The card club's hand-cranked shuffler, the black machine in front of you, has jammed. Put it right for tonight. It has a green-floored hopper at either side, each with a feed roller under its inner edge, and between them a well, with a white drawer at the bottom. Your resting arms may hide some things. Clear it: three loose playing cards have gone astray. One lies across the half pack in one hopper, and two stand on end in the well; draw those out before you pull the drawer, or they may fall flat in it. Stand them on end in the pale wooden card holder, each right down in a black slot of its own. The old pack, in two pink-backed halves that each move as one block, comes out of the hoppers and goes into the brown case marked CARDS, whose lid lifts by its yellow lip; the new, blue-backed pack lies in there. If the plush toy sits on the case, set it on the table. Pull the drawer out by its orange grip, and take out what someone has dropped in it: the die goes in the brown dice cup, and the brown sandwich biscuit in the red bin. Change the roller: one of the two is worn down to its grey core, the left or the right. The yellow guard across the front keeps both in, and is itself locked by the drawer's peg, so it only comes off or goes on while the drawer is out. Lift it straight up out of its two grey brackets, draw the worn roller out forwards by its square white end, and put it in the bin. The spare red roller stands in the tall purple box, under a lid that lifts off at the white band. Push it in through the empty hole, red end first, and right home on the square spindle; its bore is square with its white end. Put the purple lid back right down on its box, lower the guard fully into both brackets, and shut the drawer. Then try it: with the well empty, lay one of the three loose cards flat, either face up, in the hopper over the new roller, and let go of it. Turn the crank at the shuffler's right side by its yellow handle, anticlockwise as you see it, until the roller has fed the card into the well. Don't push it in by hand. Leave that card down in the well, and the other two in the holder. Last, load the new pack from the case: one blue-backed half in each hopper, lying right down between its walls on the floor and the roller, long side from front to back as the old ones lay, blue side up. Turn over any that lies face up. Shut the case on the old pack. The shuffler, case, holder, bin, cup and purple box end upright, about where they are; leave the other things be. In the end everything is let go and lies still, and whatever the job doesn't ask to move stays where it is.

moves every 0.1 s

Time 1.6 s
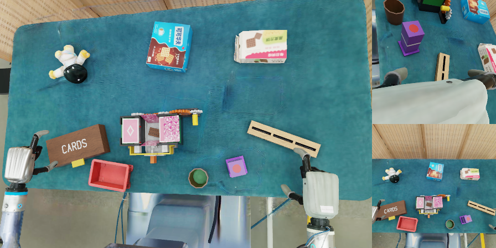C578 R535681236443570542521463591102e554605164 L348681250560573534503456590102e314612176

L499513494502498503486
L498525489503495506486
L502532484503493507480
L504531483504493508485
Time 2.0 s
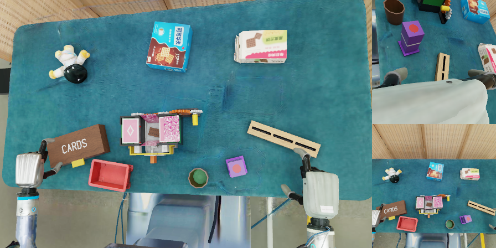C578 R535681236443570542521463591102e554605164 L347691246549577541501453588078e317624172

L505527484503494506495
L508525483504493506485
L511525481504492508485
L513519484503494505500
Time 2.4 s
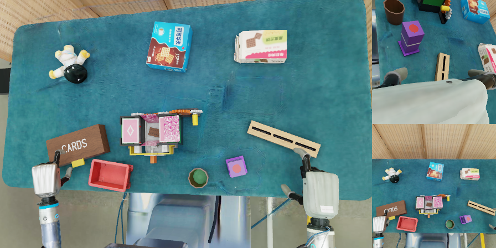C578 R535681236443570542521463591102e554605164 L350701239535580549498448586059e326641165

L510517491502495504491
L506518494502495504491
L507517495501496503500
L505513496501497503500
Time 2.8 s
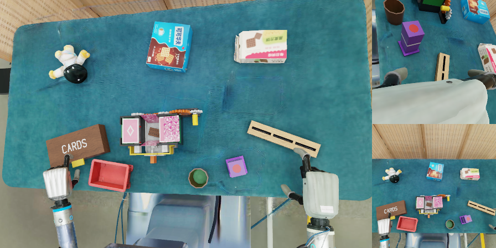C578 R535681236443570542521463591102e554605164 L353708236528581552496446584050e335649162

L502511499
L500509501
L499508502
L500507502
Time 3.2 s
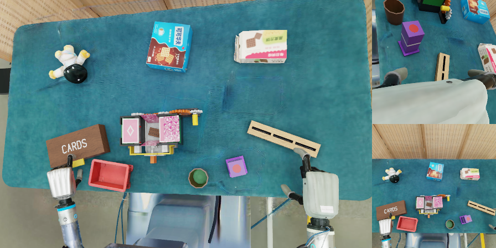C578 R535681236443570542521463591102e554605164 L353712236527580553496446584050e338652162

L500507502
L500507502
L500507502
L500504502
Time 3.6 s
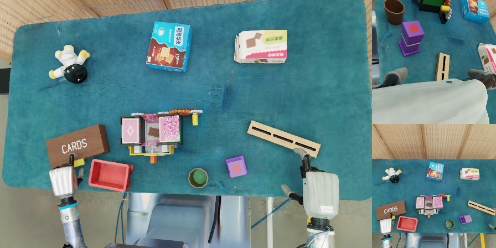C578 R535681236443570542521463591102e554605164 L353714237527580553496446584050e340653162

hold
hold
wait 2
L498503506
L495505511
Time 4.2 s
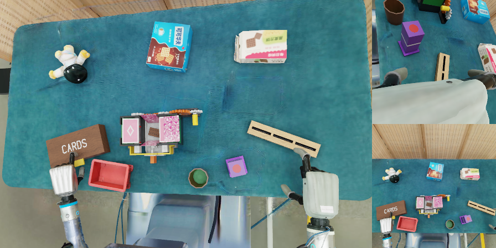C578 R535681236443570542521463591102e554605164 L352715239527580553496446584050e340653163

L495504513
L496501513
L498488508
L499475502
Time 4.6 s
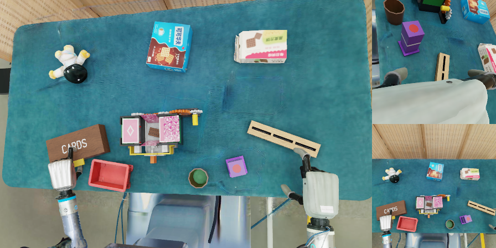C578 R535681236443570542521463591102e554605164 L351713243526581553496446584050e338652166

L498465504502500499500
L497461507
L495461512
L494462517
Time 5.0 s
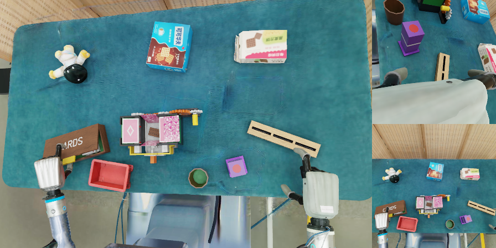C578 R535681236443570542521463591102e554605164 L350698246527580554496445584050e329644168

L493466521
L493469524502500500500
L491473529
L491476532
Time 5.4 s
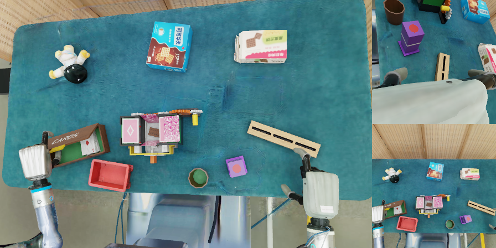C578 R535681236443570542521463591102e554605164 L347686257527579555495444583050e323636174

L490482533
L491487531
L494492521
L494496518501500500500
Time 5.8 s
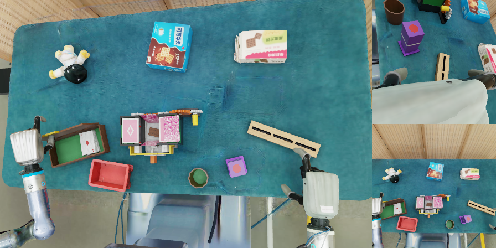C578 R535681236443570542521463591102e554605164 L344682267527579555496444583050e321632180

L494498518
L494498516
L496499513
L497499508
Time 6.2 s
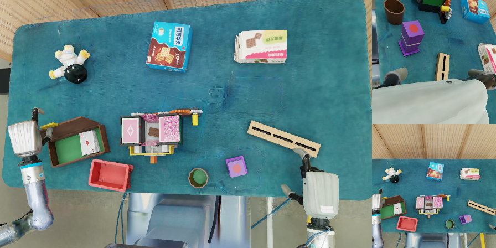C578 R535681236443570542521463591102e554605164 L342682274527578556495443582050e322631183

L498499506
L497500507501500501500
L497500508
L498500507
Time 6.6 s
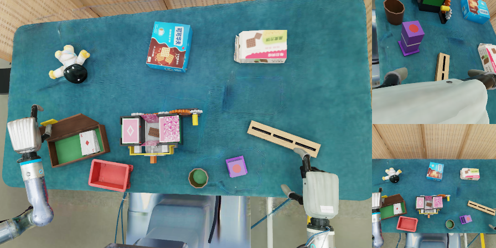C578 R535681236443570542521463591102e554605164 L341682276526578556496443582050e322631185

L499500506
L498501506
L499501505
L499500502
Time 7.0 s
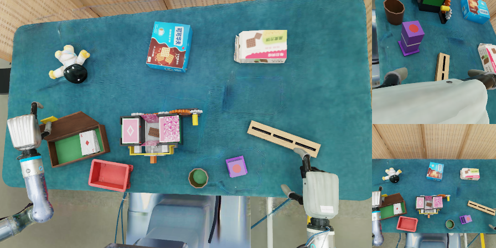C578 R535681236443570542521463591102e554605165 L340682278526578556496443582050e323630186

hold
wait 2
R490496509499501507493 L501489496
R480491518497502515493 L502478492
R476489522497502517493 L505487481497503501500
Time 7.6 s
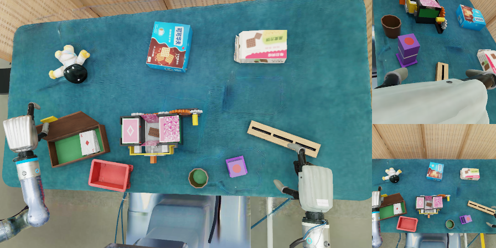C578 R529678240434562542528469591096e554603167 L342677276527579555497443582050e321627185

R477491521497503516500 L508502471493505503500
R484494515498502511500 L506506476494504504500
R485494513498502510496 L507509478494505503491
R482494515497502512495 L508515474492506504491
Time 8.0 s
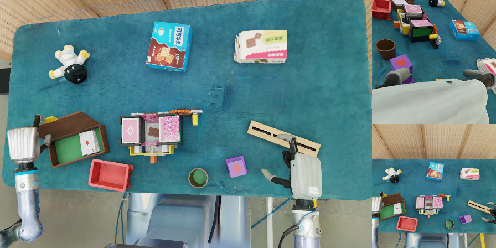C578 R521676247425551542536478591090e554602172 L345681266526585545506452587043e318623181

R481494515497501512500 L508517475492505505500
R479495516496502514500 L507514478494505504500
R473494518495503517500 L507513479494505503500
R482496511497502510500 L504507488496503502500
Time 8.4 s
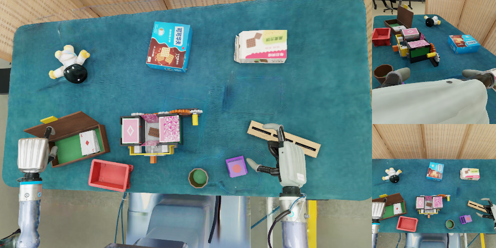C578 R512673253417537542542491590088e553601177 L347687257524590536514460591042e316621178

R481498510497501511492 L502501496
R473499513495502516492
R478498509497501511500
R479501507495501511500
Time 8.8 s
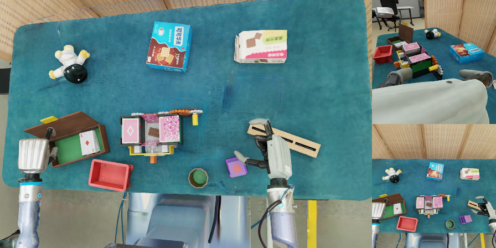C578 R504673257413525543545504589080e552603180 L347687257524591535514461591041e316621178

R472503510493502515500
R477501507496500511500
R478504504495501511492
R471507505492502514492
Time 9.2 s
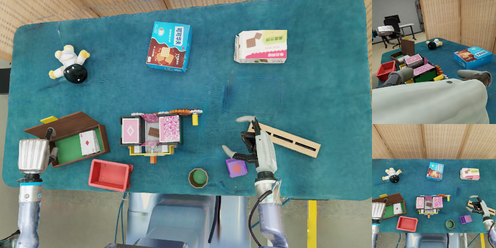C578 R495674260411512543545519587074e551606185 L347687257524591535515461591041e316621178

R475504503494500510500
R477506502494501510496
R471510502491502513500
R474508500493500510500
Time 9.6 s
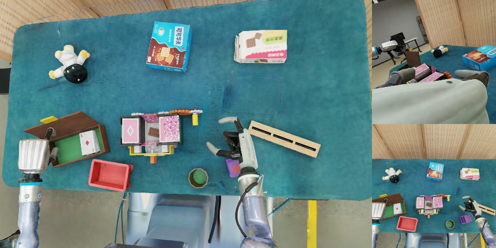C578 R484677261410502544542535584068e549610191 L347687256524591535515461591041e316621178

R476509498493501509496
R471513497491502512495
R474511497492501510500
R476512496492500509500
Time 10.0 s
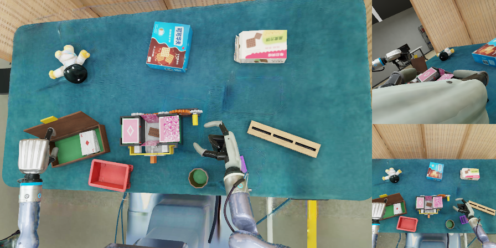C578 R474681260411495545537548579063e546615194 L347687256524591535515461591041e316621178

R473516496490501511500
R473514494491501509500
R477514495493501508492
R479514497493501507492
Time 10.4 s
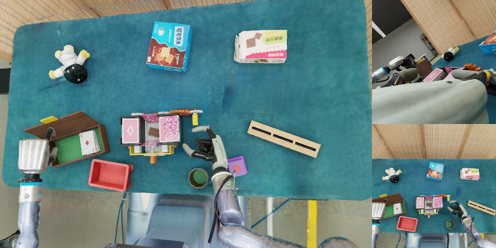C578 R464688258413489548531563571056e542621198 L347687256524591535515461591041e316621178

R480513497493500506500
R484510498495500506500
R492506499498500503500
R494506500
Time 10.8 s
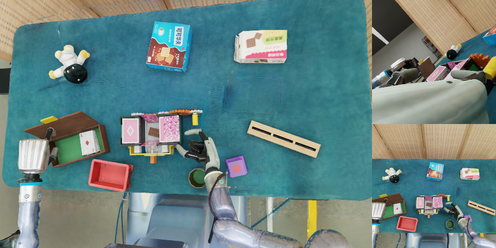C578 R458692257414486548527569567055e539624200 L347687256524591535515461591041e316621178

R495508501
R494508501
R496507501499500500500
R496506500
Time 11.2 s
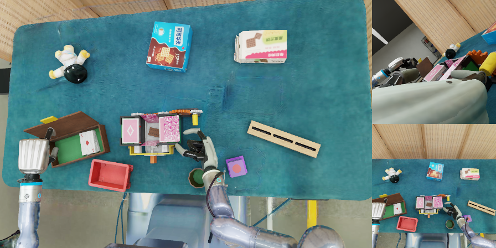C578 R457694258414486549527569567055e538627200 L347687256524591535515461591041e316621178

R496507500
R496507500
R496505500
R497502500
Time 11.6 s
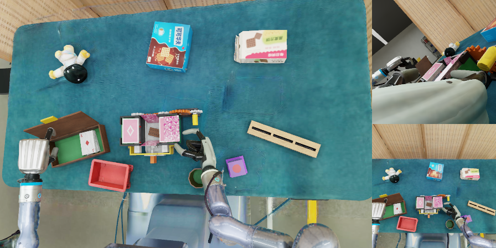C578 R455697258414486549527570566055e536630201 L347687256524591535515461591041e316621178

hold
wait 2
R495502499
R490503497
R488502497
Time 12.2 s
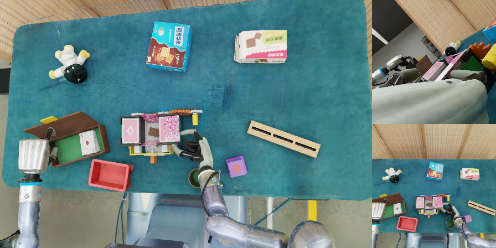C578 R453698257414486549527570567055e534631201 L347687256524591535515461591041e316621178

R488502499
R493503502500500501490
R498503504500500501490
R500503505500500500487
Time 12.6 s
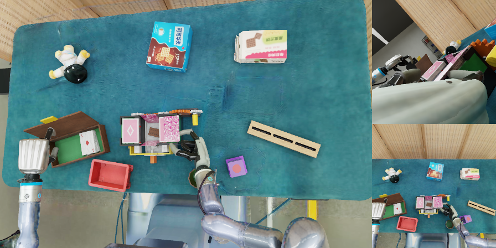C578 R450699258414486549526570567041e532633202 L347687256524591535515461591041e316621178

R499503505500501500490
R498503505500500500487
R498503506500500500491
R498502505500500500487
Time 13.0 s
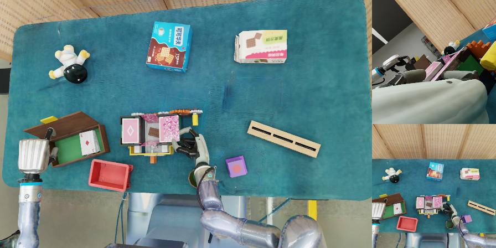C578 R450700260414486549527569567020e531633203 L347687256524591535515461591041e316621178

R497502505500500501490
R497502506499500501492
R497501506499500500495
R499500503500500500495
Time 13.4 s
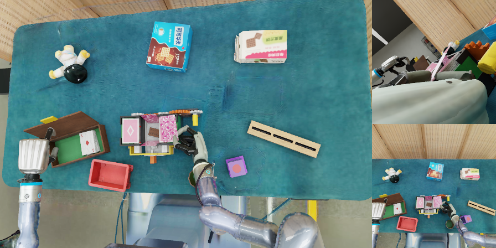C578 R449701262414486549526570567004e530633205 L347687256524591535515461591041e316621178

R500500501
R500501501
hold
hold
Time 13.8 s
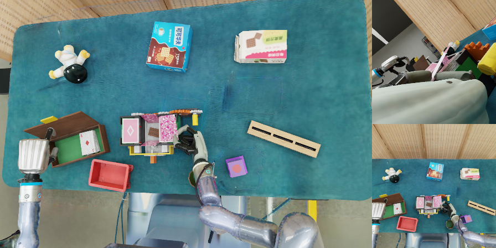C578 R449701263414486548526569567003e530633205 L347687256524591535515461591041e316621178

hold
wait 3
R501491500
R502481500
R507473501
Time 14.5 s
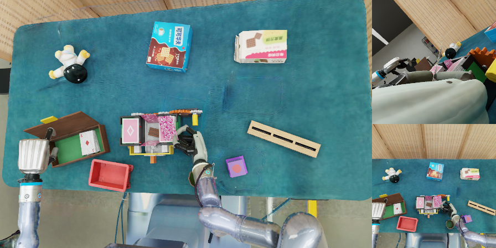C578 R449696262414486548526570567001e531630206 L347687256524591535515461591041e316621178

R513472502
R517475503
R516478502
R509489500
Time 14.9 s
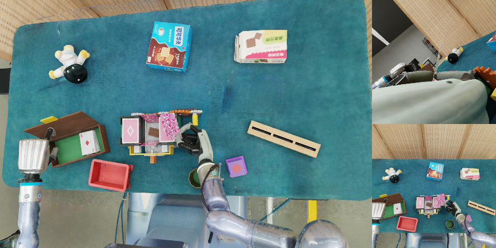C578 R454686263414486548526569567001e536621206 L347687256524591535515461591041e316621178

R504497500
hold
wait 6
R504502498500497492500
R508505495499494484500
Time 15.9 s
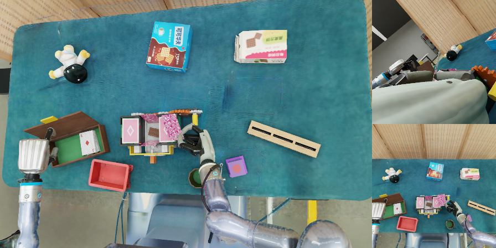C578 R456687262411493546529568568001e536617208 L347687256524591535515461591041e316621178

R511505495499493482500
R511505495500493482500
R511506495500493481500
R511506495499493481500
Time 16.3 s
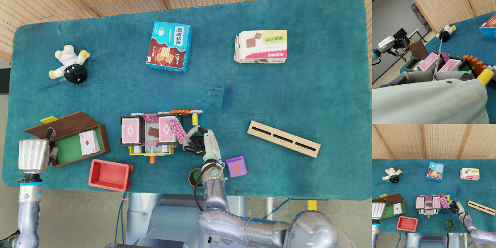C578 R460689259408518536539559571001e530607215 L347687256524591535515461591041e316621178

R511506495499493482500
R511506495499493482500
R511506495499493482500
R512506496499493481500
